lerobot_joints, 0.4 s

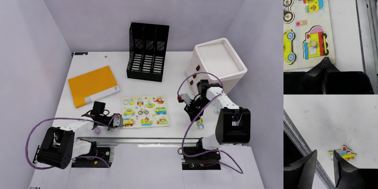R joints 0 85 53 -67 -23 -63, 186 -271 69, -13 38 -92, 85 -43 -30, 30. L joints -14 69 17 -14 55 70, 162 142 25, 4 -85 -52, -99 4 -14, 0. Camera -169 9 957, 51 2 -86, 0 -100 -2
{"right_j1.pos": -0.3, "right_j2.pos": 84.7, "right_j3.pos": 53.3, "right_j4.pos": -66.8, "right_j5.pos": -22.7, "right_j6.pos": -62.9, "right_grip.pos": 37, "left_j1.pos": -13.9, "left_j2.pos": 68.8, "left_j3.pos": 17.3, "left_j4.pos": -13.6, "left_j5.pos": 54.8, "left_j6.pos": 69.9, "left_grip.pos": 0}

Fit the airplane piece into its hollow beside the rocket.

{"right_j1.pos": -14.8, "right_j2.pos": 83.0, "right_j3.pos": 49.9, "right_j4.pos": -67.3, "right_j5.pos": -25.4, "right_j6.pos": -78.3, "right_grip.pos": 36, "left_j1.pos": -13.8, "left_j2.pos": 69.3, "left_j3.pos": 17.1, "left_j4.pos": -15.2, "left_j5.pos": 52.0, "left_j6.pos": 70.2, "left_grip.pos": 0}
